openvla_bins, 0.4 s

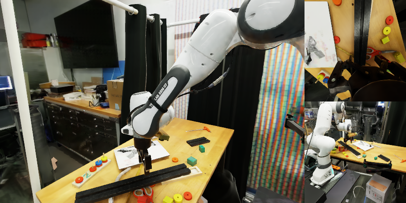R -38 300 665, 3 97 25, 34 22 -91, 83. Camera 539, -3 -97 -24

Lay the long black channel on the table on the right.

131 150 136 128 128 128 254
